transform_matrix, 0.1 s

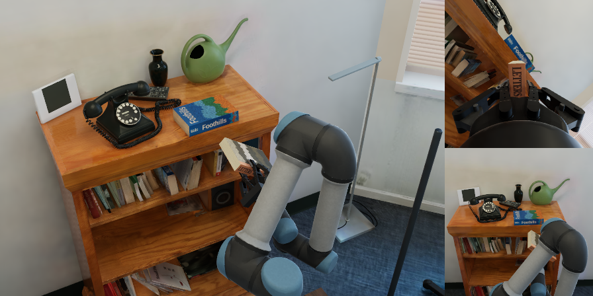R 442 -131 244, 98 -6 17, -16 -63 76, 37. Camera -824 603 1450, 71 -36 -61, -45 -89 0
matrix: -0.059 -0.165 0.985 0.442 0.778 -0.625 -0.058 -0.131 0.625 0.763 0.165 0.244; gripper: 0.037

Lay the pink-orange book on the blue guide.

matrix: 0.009 -0.181 0.983 0.439 0.975 -0.215 -0.048 -0.128 0.220 0.960 0.175 0.347; gripper: 0.000
